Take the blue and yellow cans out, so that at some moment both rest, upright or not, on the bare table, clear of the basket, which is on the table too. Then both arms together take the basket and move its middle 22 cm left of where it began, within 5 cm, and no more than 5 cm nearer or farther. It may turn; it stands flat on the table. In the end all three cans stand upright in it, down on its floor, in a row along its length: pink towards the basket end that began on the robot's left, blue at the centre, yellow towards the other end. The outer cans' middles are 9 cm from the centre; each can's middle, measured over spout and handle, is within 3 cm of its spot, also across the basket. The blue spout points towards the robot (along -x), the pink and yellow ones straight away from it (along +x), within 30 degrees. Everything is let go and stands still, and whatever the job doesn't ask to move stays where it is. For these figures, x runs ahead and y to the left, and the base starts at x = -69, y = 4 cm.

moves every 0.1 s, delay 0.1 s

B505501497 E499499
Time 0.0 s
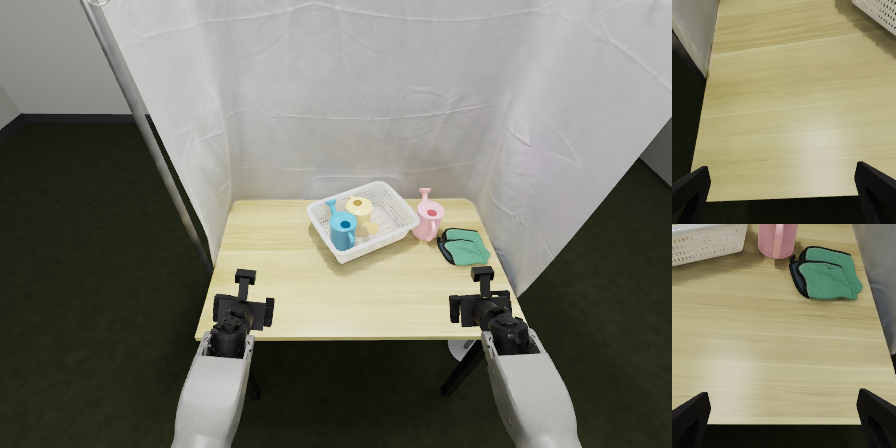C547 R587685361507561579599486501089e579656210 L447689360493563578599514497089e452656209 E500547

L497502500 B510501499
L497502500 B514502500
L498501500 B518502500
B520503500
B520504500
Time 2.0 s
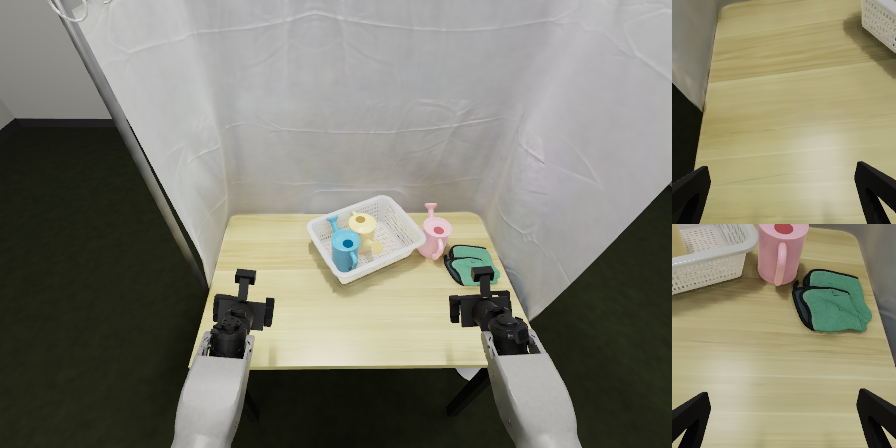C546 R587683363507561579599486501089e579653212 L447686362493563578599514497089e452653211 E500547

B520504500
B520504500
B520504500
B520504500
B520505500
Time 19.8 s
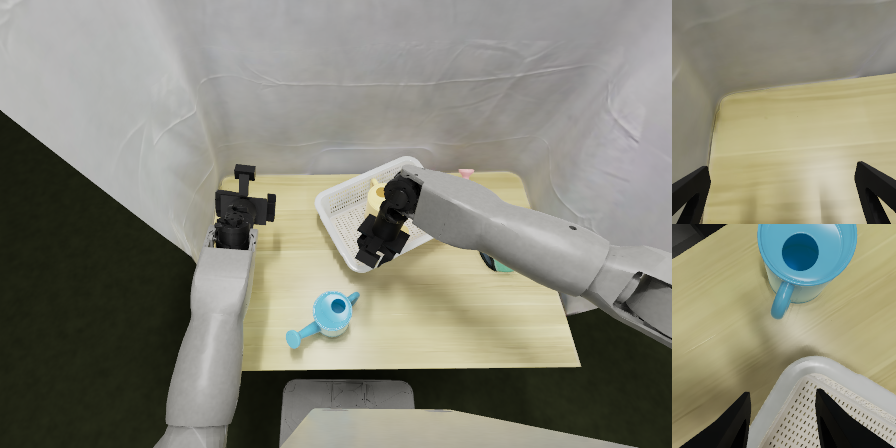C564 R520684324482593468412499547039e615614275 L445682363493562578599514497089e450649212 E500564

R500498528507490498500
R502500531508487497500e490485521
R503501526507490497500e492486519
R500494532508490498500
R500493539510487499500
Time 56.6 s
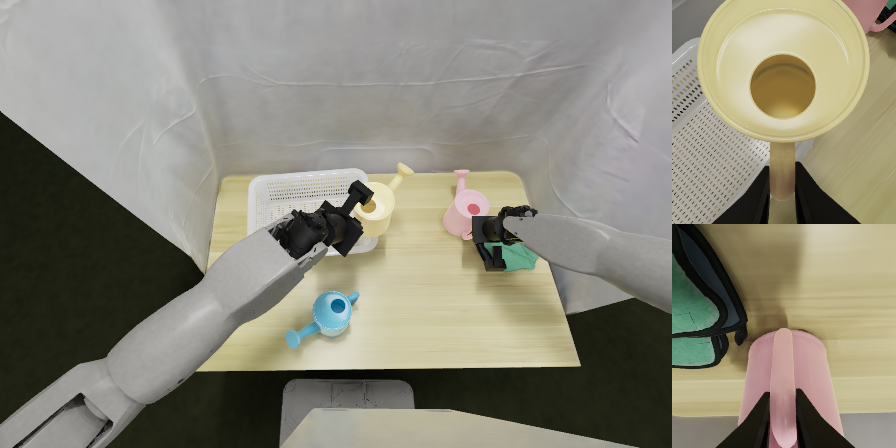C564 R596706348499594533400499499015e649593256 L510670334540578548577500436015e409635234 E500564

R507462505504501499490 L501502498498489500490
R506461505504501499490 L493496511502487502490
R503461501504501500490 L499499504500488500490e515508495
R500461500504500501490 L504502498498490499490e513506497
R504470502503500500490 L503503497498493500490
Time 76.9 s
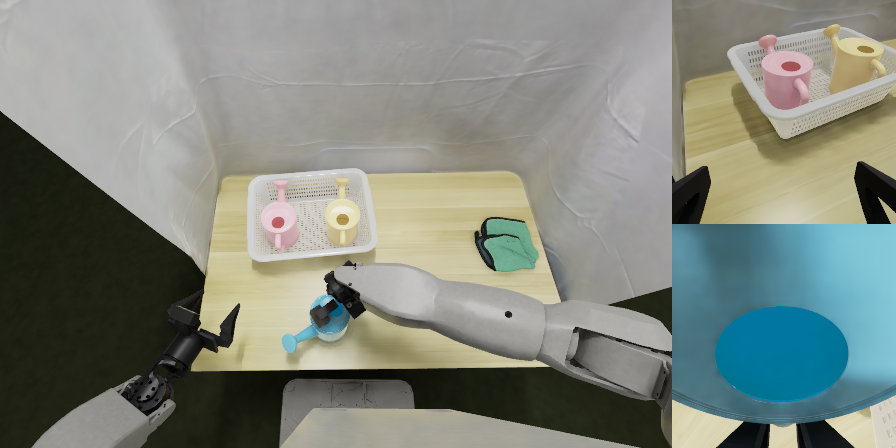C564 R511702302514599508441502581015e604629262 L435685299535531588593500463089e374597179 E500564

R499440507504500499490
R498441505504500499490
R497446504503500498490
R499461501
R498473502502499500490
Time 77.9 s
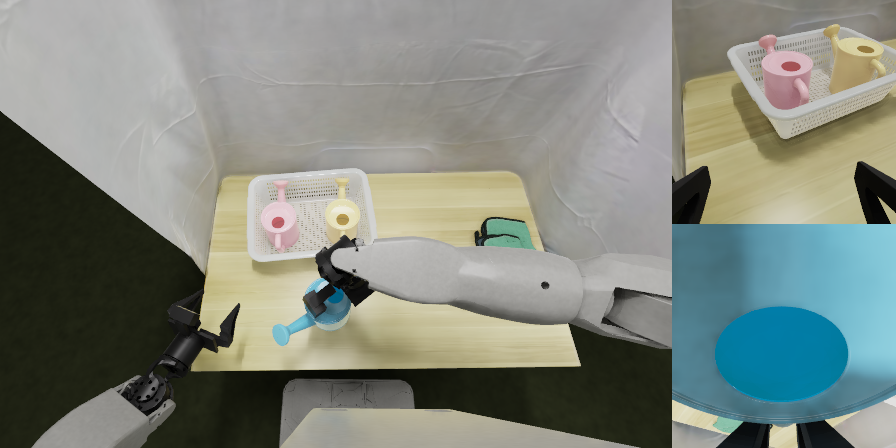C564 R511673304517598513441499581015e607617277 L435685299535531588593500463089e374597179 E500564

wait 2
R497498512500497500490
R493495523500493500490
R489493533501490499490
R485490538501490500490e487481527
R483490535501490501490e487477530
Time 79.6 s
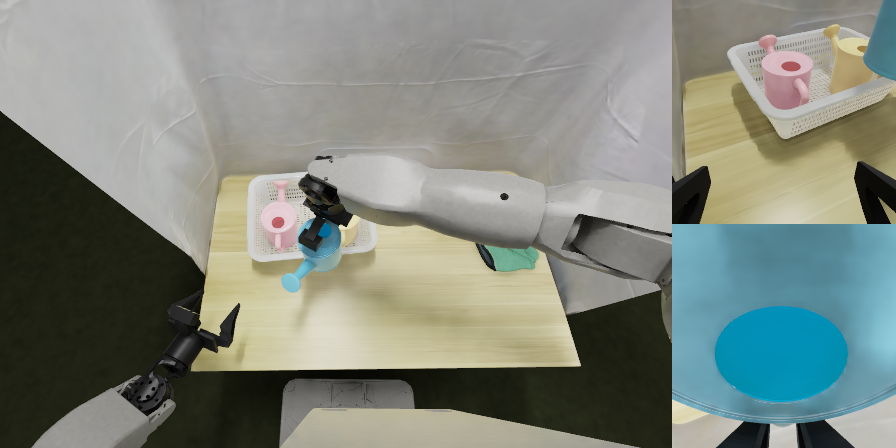C564 R499669344511597520412500548015e594601297 L435685299535531588593500463089e374597179 E500564

R486497539501488500490
R489496527501493500490
R489498526501493500490
R486500529500490501490
R485501536500489500490
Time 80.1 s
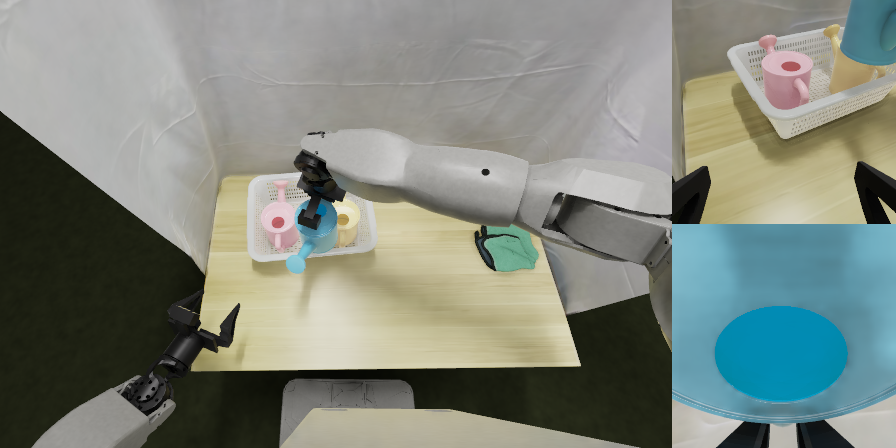C564 R494670359507597522405500532015e587597302 L435685299535531588593500463089e374597179 E500564

R490498526500493500490
R488499526501493500490e481499503
R486503528500490500490e477501503
R486505533500490500490
R488504521500492500490
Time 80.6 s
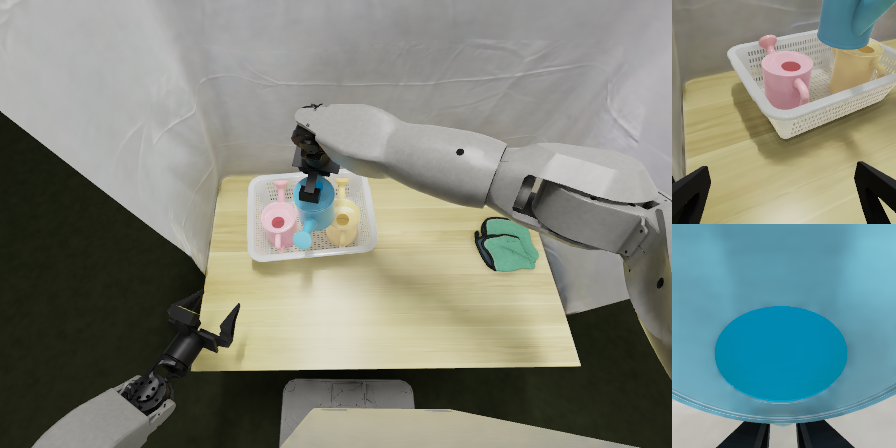C564 R489670375503597523401499517015e577595305 L435685299535531588593500463089e374597179 E500564

R489504518500494500490
R491503518500494500490
R492503518501495500490
R493503513501496500490
R494502510500496500490
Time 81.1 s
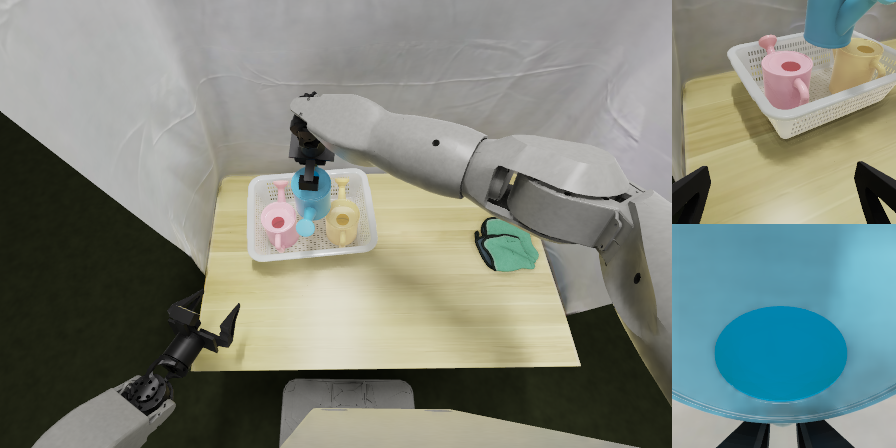C564 R486673383500597524400498508015e570594306 L435685299535531588593500463089e374597179 E500564

R495502508500497499490e488504498
R497500506e491505497
R495502504500499500490
R496504503499498500490
R496504505499497500490
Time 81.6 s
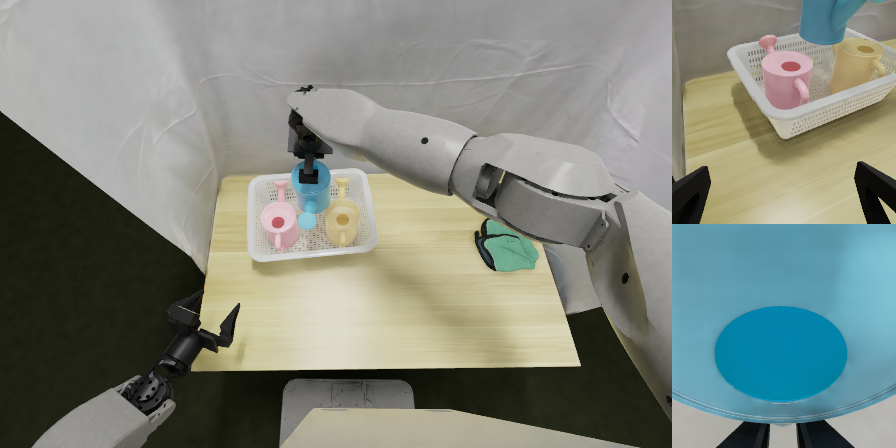C564 R485673387500597524400499504015e566594306 L435685299535531588593500463089e374597179 E500564

R496503505
R497502503
R497501500
R497501499
R498501499
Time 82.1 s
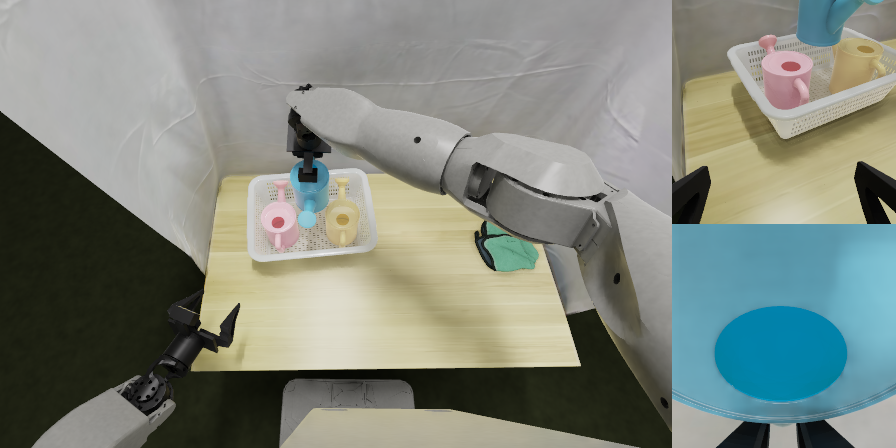C564 R484674388500597523400499503015e563594306 L435685299535531588593500463089e374597179 E500564

R499501499
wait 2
R499510500499499500490
R499520501497499500490
R499530501496499500490
R497536500496500500490
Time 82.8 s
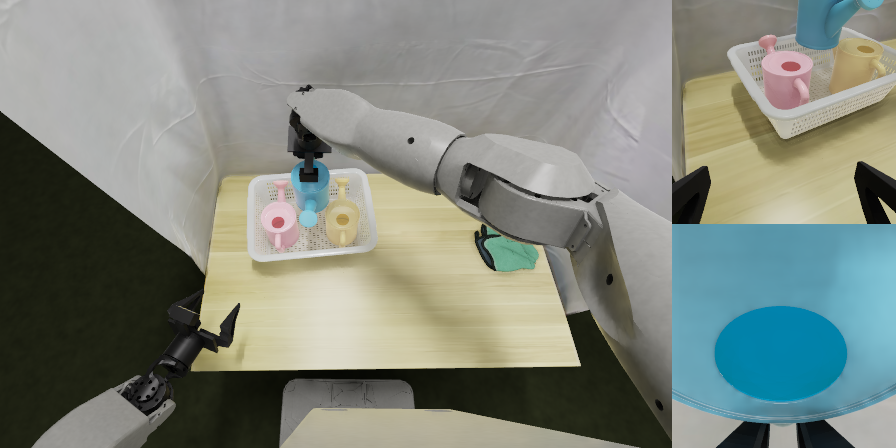C564 R484679390499598521400498501015e558595305 L435685299535531588593500463089e374597179 E500564

R498527497
R497527496
R497531498
R502523501
R499522498
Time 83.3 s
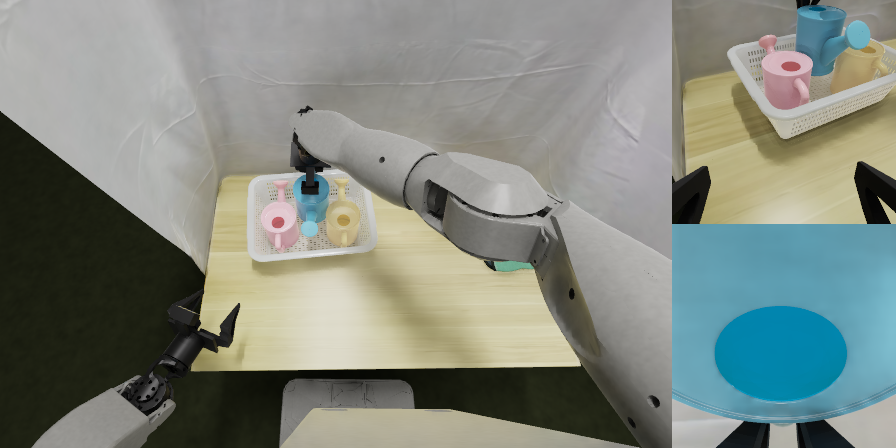C564 R484694389500598519400500501015e546599300 L435685299535531588593500463089e374598179 E500564

R498527498
R500530499
R497527497e461515482
R493521494e457511481
R494520494
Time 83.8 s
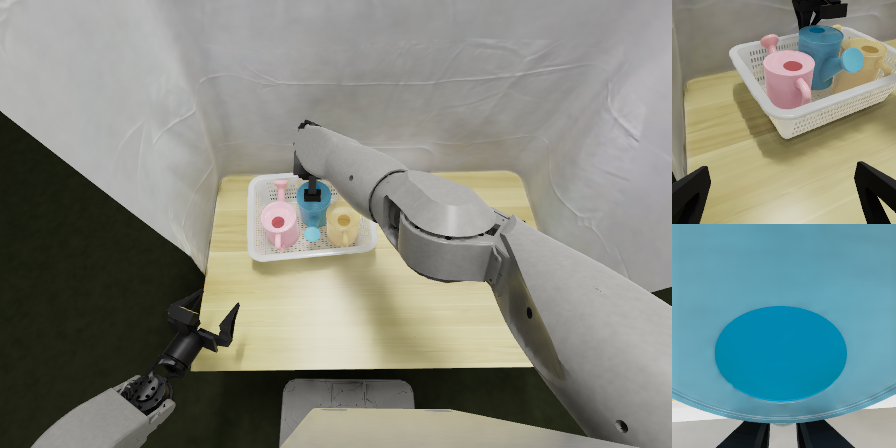C563 R484703388498598520400498499015e535602292 L437684296533531589594500465089e378597175 E500564

R501516494 L501502499
R496509496
R502504501499500500526
R502501502499500500526
R502496501500500500522
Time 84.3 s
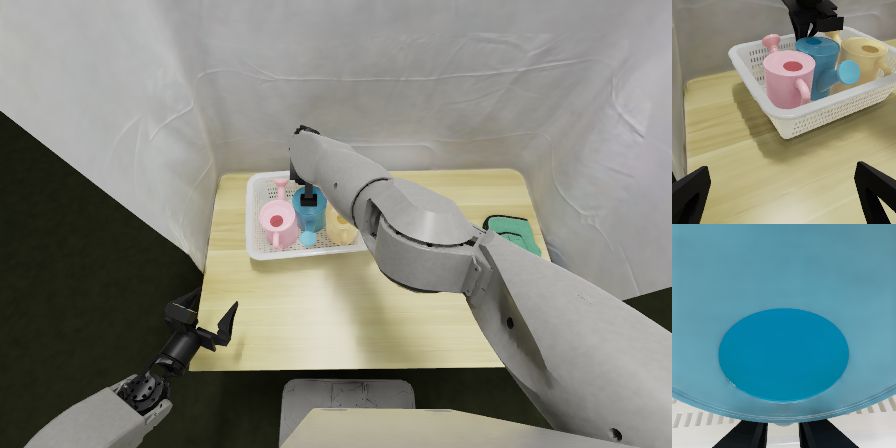C564 R483704384499598518400499500036e530600288 L436680295535531589593500463089e374594176 E500564

R502491500
R504477497e553498515
R513467496e560494516 Le507497499
R516454490501499499540e569494514 L501497501
R511443486502498500540 L501498501
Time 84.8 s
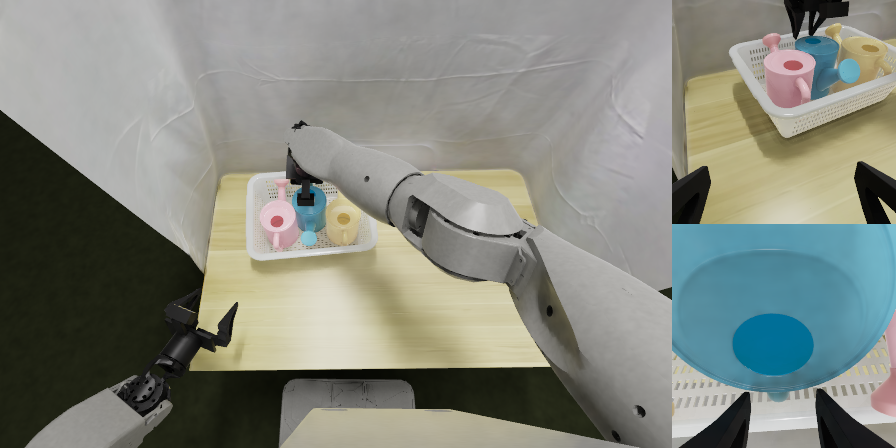C564 R483694380500598517400500499053e549603293 L436681295534531588593499464089e374594175 E500564

R514441474502497501537e573497507
R518443463501496501517e574498502
R524445454501496500507e575498497
R531446451501496500500e574497493
R533448448501496500500e571496490
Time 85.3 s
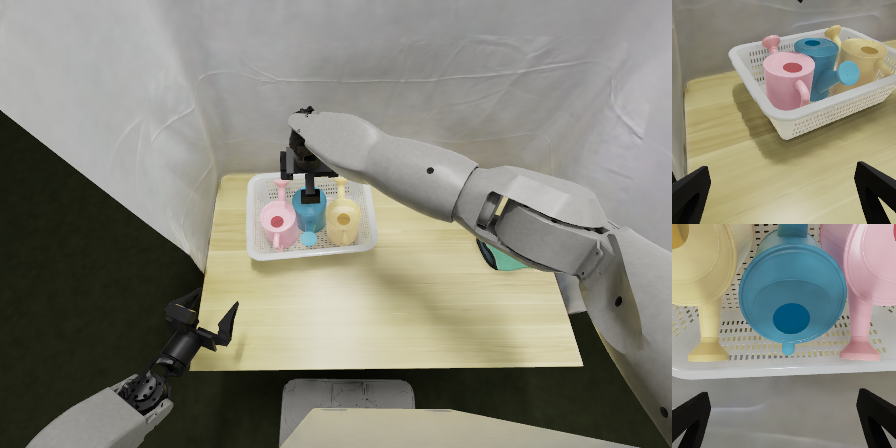C563 R487673368498598520400499492089e577604297 L438683296533531589594500465089e377596175 E500564

R533450445501496500500e565495488
R529457451501497500500e554493489
R525464459501498500500e544490491
R517477476
R511486488
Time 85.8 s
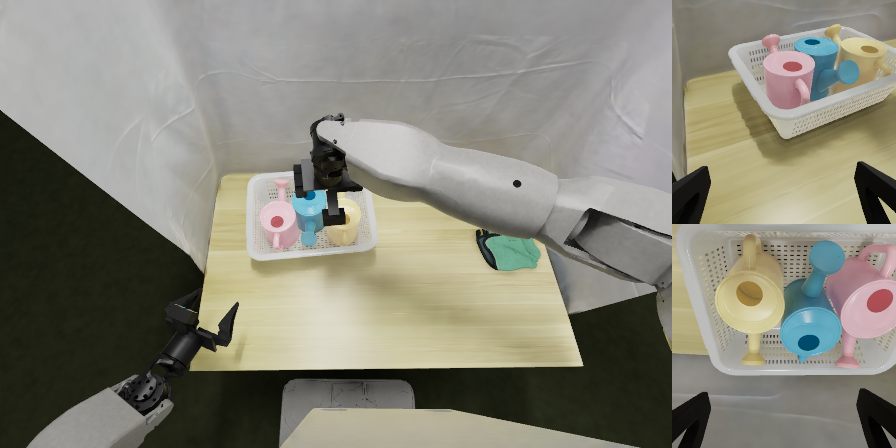C563 R499656347497598520401499487089e598602294 L438683296533531589594500465089e377596175 E500564

R505493495
R501496497
R502498500
R502498501
R501498501
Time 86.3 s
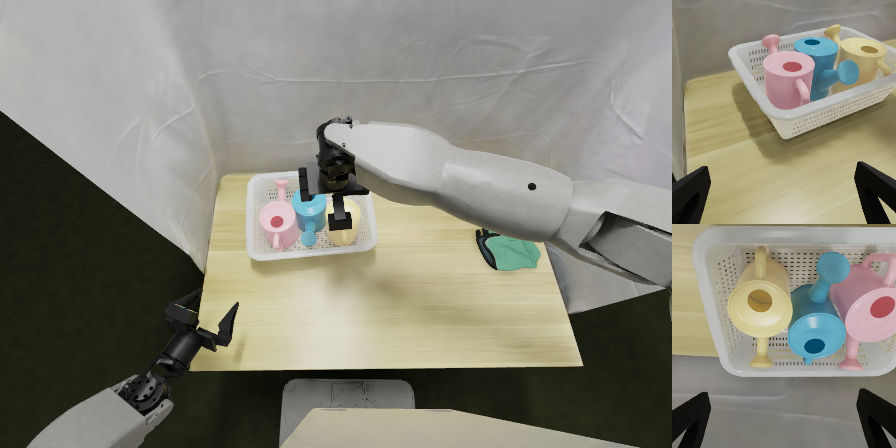C563 R499655346497598520401500488089e601602294 L438683296533531589594500465089e377596175 E500564

R500498501
R501498501
R501498500
hold
hold
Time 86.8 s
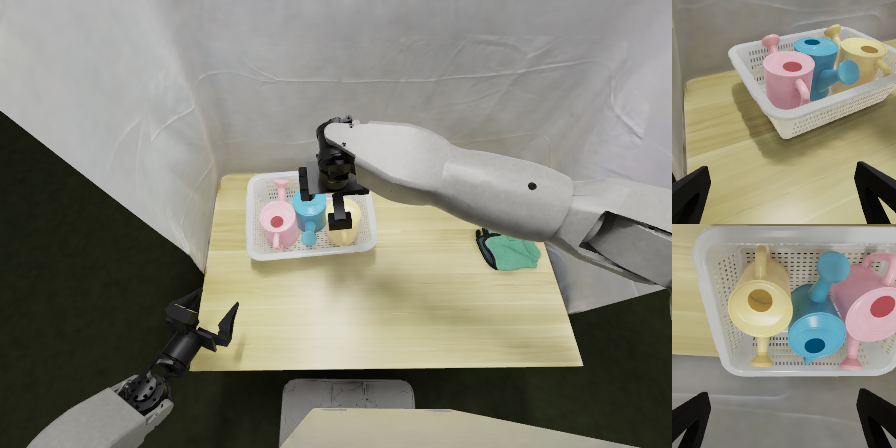C563 R499655346497598520401500488089e601602294 L438683296533531589594500465089e377596175 E500564

hold
hold
hold
hold
hold
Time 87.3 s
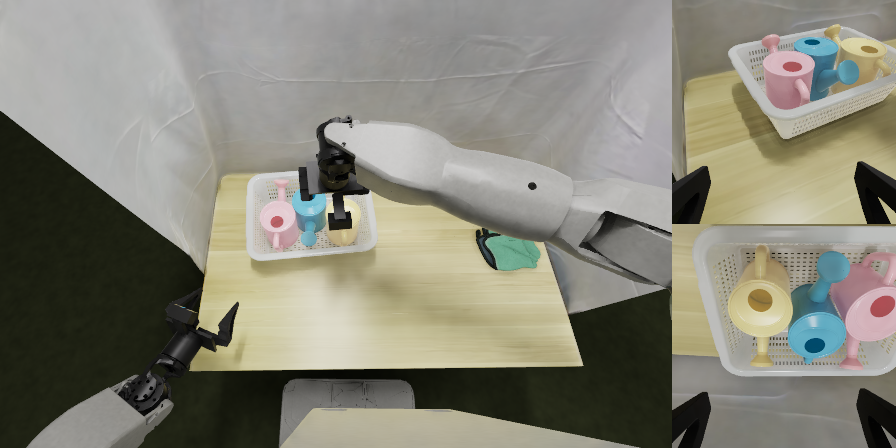C563 R499655346497598520401500488089e601602294 L438683296533531589594500465089e377596175 E500564

hold
hold
hold
hold
hold
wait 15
done
